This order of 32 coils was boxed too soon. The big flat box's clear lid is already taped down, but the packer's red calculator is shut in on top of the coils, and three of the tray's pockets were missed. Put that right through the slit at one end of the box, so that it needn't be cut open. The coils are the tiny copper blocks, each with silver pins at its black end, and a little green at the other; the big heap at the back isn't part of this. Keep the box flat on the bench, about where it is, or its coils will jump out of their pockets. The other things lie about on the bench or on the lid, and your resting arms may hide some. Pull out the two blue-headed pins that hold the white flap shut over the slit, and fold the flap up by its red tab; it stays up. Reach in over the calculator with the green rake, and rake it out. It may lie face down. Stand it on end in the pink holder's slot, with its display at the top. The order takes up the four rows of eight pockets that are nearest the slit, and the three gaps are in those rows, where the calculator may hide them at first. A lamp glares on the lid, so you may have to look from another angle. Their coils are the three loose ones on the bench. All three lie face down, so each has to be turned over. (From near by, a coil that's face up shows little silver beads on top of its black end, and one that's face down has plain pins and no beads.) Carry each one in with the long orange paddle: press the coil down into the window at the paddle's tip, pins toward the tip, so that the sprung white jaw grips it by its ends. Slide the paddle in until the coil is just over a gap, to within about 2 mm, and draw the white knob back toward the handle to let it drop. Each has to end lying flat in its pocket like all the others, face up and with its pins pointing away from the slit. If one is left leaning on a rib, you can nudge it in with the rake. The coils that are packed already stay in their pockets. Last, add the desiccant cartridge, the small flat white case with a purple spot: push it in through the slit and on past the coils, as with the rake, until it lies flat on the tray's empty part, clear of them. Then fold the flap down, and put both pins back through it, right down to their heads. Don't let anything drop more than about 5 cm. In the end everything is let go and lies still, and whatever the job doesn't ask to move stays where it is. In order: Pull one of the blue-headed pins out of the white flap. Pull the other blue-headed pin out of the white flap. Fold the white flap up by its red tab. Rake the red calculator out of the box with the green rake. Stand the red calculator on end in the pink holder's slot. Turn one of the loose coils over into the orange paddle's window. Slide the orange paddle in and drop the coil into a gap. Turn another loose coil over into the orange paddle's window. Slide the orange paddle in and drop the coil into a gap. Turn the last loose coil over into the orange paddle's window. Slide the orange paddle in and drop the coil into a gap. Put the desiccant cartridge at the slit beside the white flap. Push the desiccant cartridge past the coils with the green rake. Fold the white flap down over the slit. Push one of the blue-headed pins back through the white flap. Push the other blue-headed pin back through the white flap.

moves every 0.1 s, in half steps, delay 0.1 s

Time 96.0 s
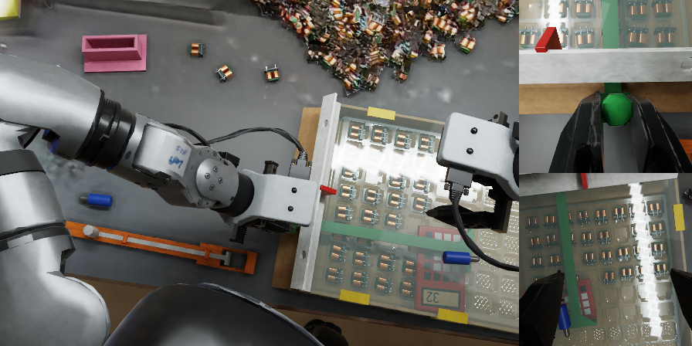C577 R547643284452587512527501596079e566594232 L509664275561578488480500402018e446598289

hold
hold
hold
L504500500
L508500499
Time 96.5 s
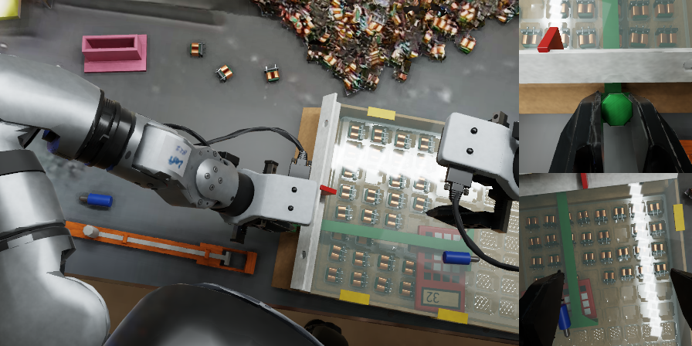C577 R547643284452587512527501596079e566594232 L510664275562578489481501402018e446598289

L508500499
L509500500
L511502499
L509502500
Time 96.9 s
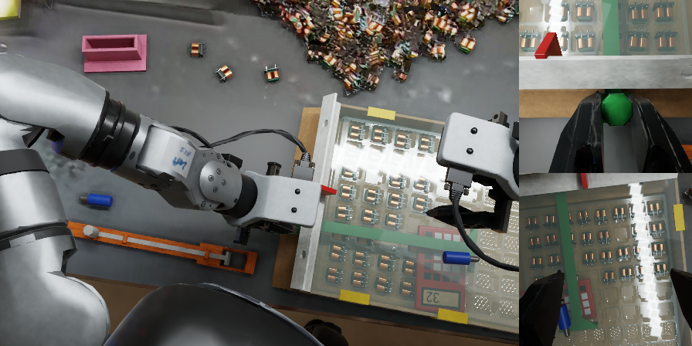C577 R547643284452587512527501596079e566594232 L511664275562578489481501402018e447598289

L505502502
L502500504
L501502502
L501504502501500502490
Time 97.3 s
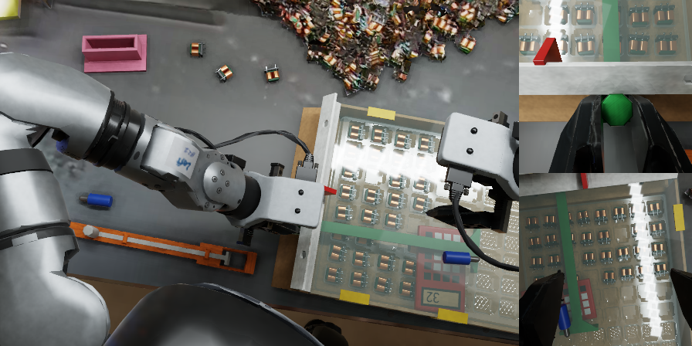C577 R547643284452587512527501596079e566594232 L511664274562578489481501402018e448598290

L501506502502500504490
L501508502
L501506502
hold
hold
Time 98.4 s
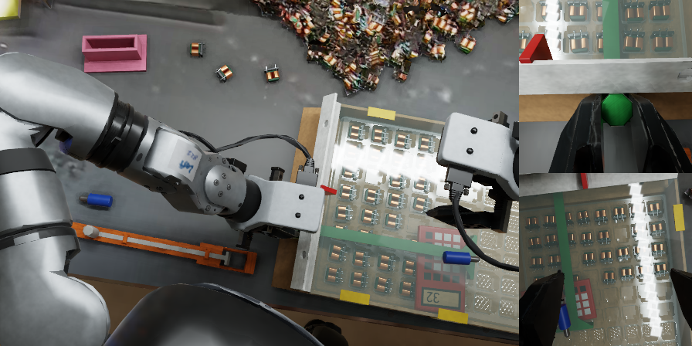C577 R547643284452587512527501596079e566594232 L511665273561578487479500402018e448599290

L473504499499512503490
L472504506502512504490
L472504511502512504490
L474504514502512504490
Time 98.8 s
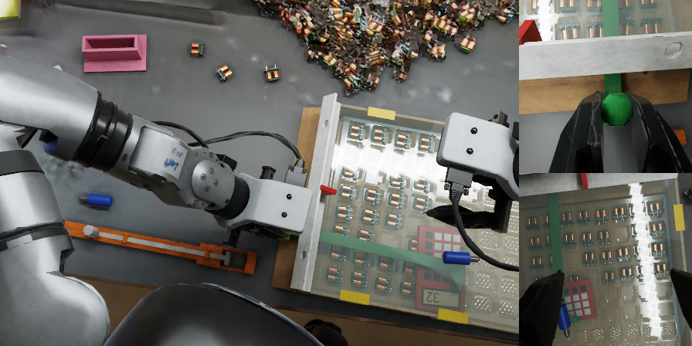C577 R547643284452587512527501596079e566594232 L507665273560578483473499404018e445598289

L475504518502510504490
L477504522502510504490
L478504523502510504490
L478506525502510504490
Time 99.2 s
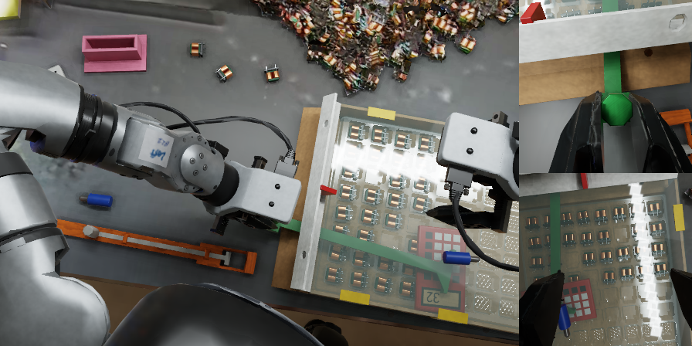C577 R547643284452587512527501596079e566594232 L504665276559578479468498405018e443596287

L478506525503508503490
L477506526503508503490
L477504526502508504490
L477504526502508504490
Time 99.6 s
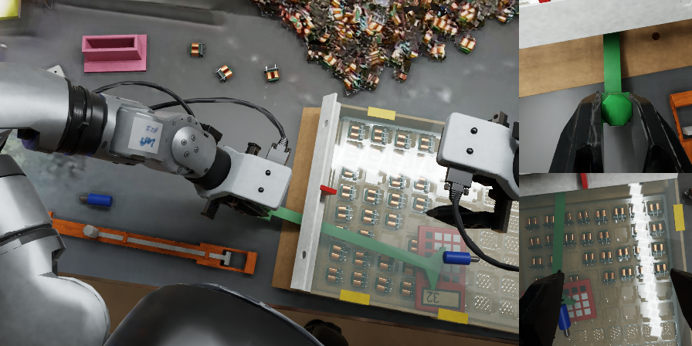C577 R547643284452587512527501596079e566594232 L501665279558578476463499407018e441596287

L478506523502506504490
L480506520
L481506515
L478506514500502504490
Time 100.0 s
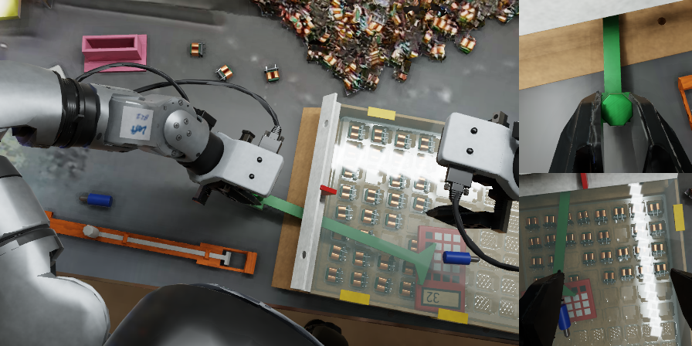C577 R547643284452587512527501596079e566594232 L499665283557578475460500409018e440596286

L478506514
L481506511e488508492
L483506510e488508492
L484504514
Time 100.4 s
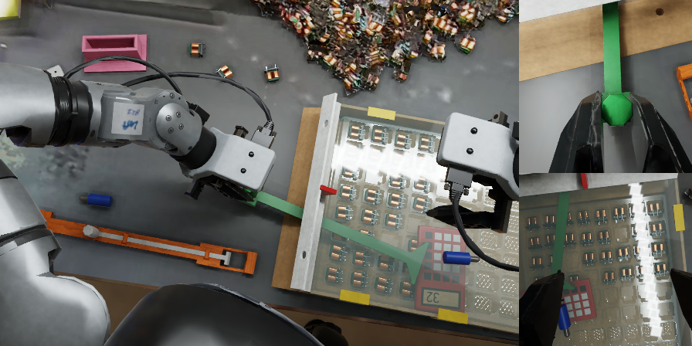C577 R547643284452587512527501596079e566594232 L497665284556578473458498409018e439596285

L485502516503502503490
L484504514
L483506512
L486504508
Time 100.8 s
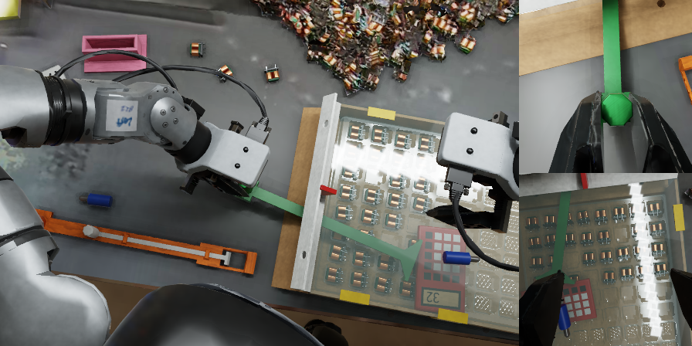C577 R547643284452587512527501596079e566594232 L495665285556578473457499410018e437597285

L486504508
L485504511
L485504511499500503490
L484504509
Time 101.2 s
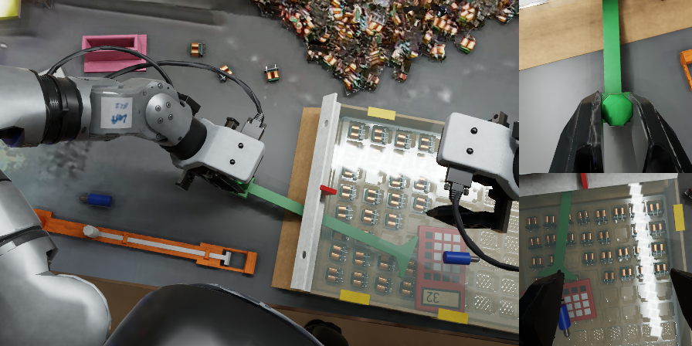C577 R547643284452587512527501596079e566594232 L494665286556578472457499410018e437597284

L484504509
L484504509
L488504508
L489504505
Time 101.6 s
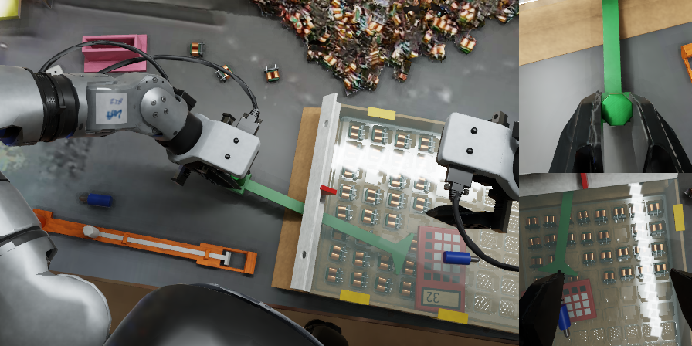C577 R547643284452587512527501596079e566594232 L493665288556578472456499410018e436597284

L490506502
L492506501
L493504503
L493504503
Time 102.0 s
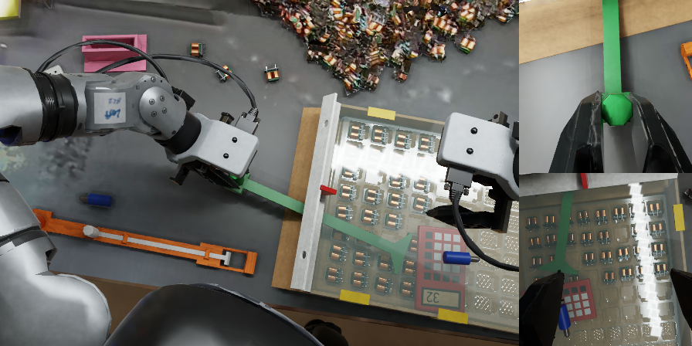C577 R547643284452587512527501596079e566594232 L493665288556578472456499410018e436597284

L493504503
L493504503
L493504503
L493504503
L495504502
L495504502
L495504502
L495504502
L495504502
L494504501
L496504500
L496502500
L496502502
L496502502
L496502502
L496502502
L496502502
L496502502
hold
L496502502
L495500513500490500490
L496500526500480500490
L495498533500472500490
L505496535499466498490
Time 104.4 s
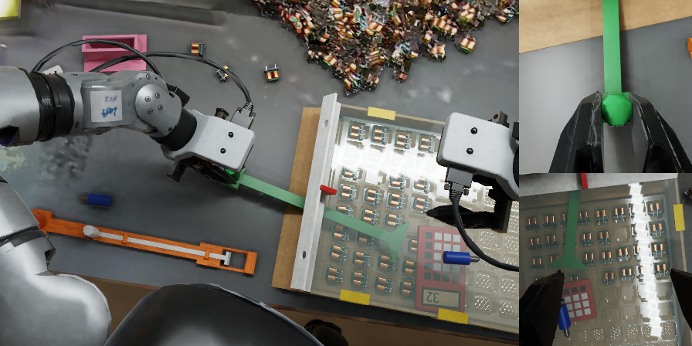C577 R547643284452587512527501596079e566594232 L491665290556579475462499408018e436596284

L513494534501462497490
L513496523499474498490
L518496510497488499490
L527496505
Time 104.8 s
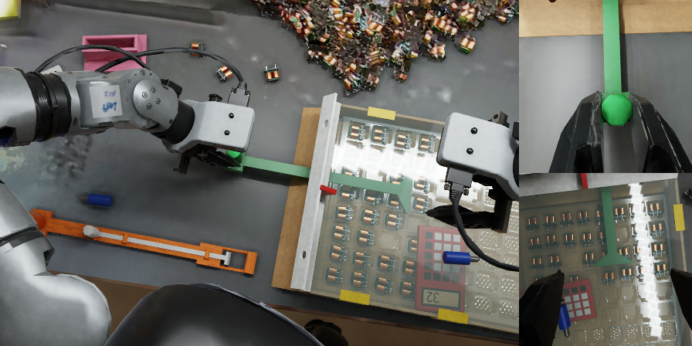C577 R547643284452587512527501596079e566594232 L492665295560579486479499402018e436596284

L533496505
L535494504
L535492504
L536494501
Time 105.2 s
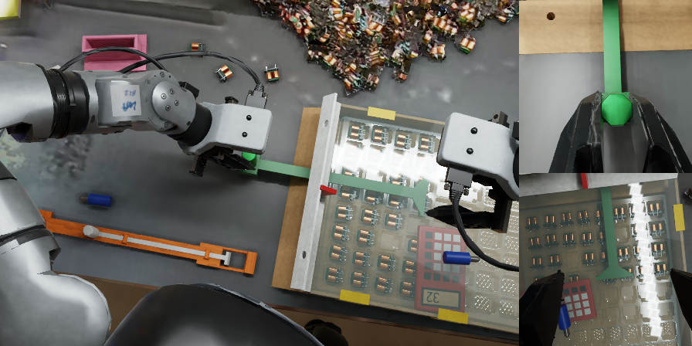C577 R547643284452587512527501596079e566594232 L498666294560579485478498402018e439597285

L529494502
L529494502
L534492502
L538492502
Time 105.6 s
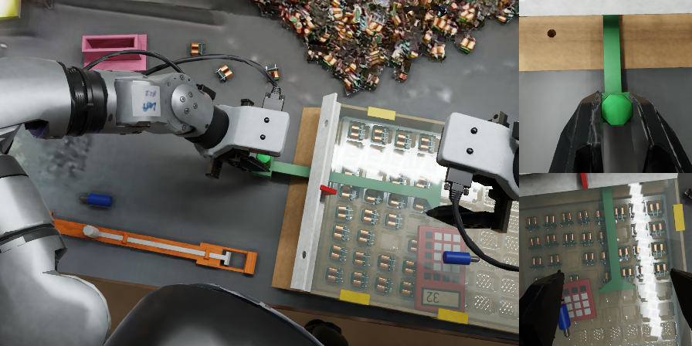C577 R547643284452587512527501596079e566594232 L502666293560579485479498402018e442598287

L530492504
L530492504e513510505
L534490502e513510505
L539490500
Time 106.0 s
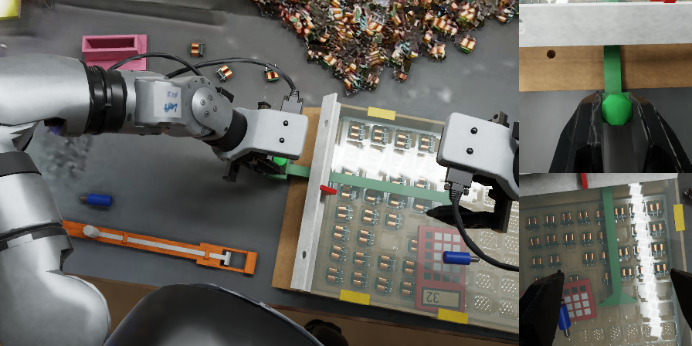C577 R547643284452587512527501596079e566594232 L508666292560579485479498402018e445599289

L528492503
L514494492
L505492482
L503492479
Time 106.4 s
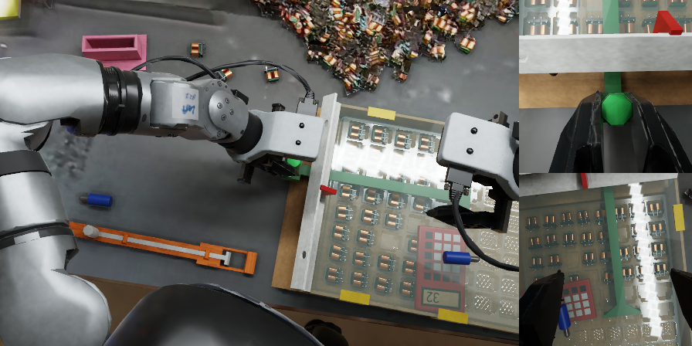C577 R547643284452587512527501596079e566594232 L511665292560579487480499402018e447600289

L503492472
L501494473
L501494473
L501496473
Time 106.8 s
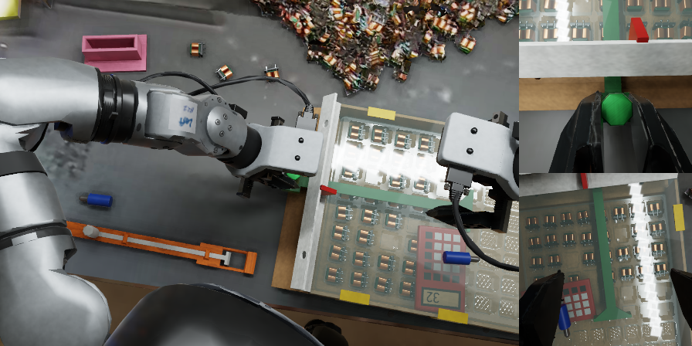C577 R547643284452587512527501596079e566594232 L511665288561579487480499402018e446600289

L497498475
L497498475
L496498477
L496498477
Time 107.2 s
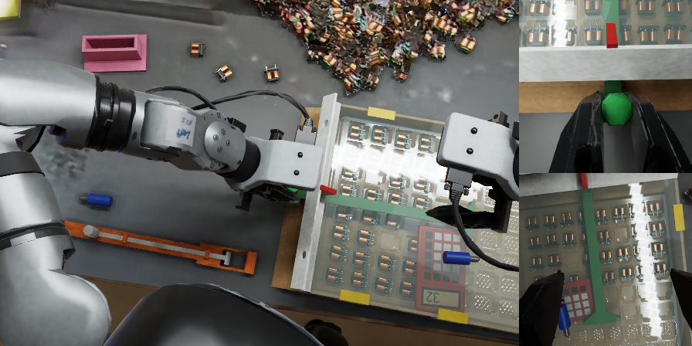C577 R547643284452587512527501596079e566594232 L511664284561578487480500402018e446600289

L497500479
L498500481
L499500483
L497498484
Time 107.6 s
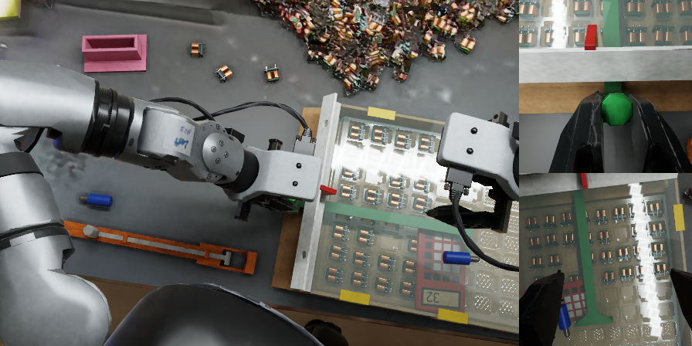C577 R547643284452587512527501596079e566594232 L511664281561578487480500402018e445600289

L497500484
L498500486
L498500486
L498500486
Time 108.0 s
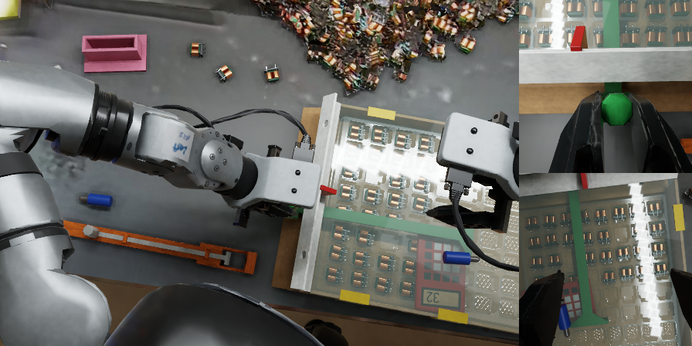C577 R547643284452587512527501596079e566594232 L510664279561578488480500402018e445600288

L497500484
L497500484
L497500484
L497500484
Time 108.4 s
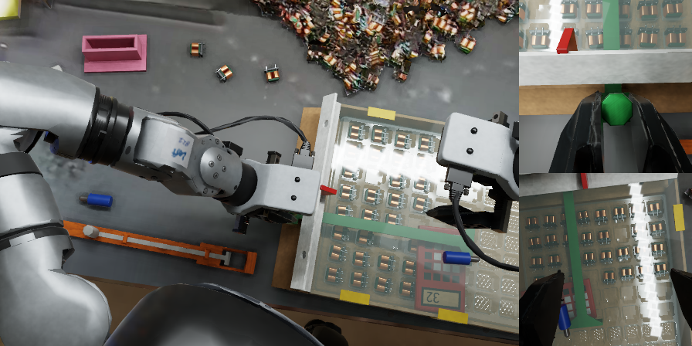C577 R547643284452587512527501596079e566594232 L510664277561578488480500402018e445600288

L497500484
L497500484
L497500488
L497502493
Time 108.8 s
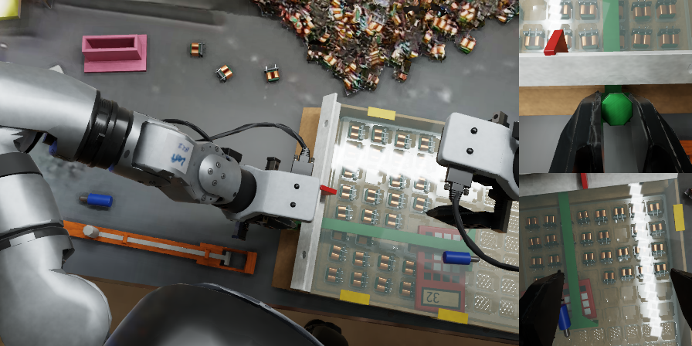C577 R547643284452587512527501596079e566594232 L510664276561578488480500402018e445600288

L498502495
L498500495
L498500496
L498500496
L498500496
L500500496
L498500496
L498500496
L500500496
L500500496
L500500496
L503500497
L505502498
L507502501
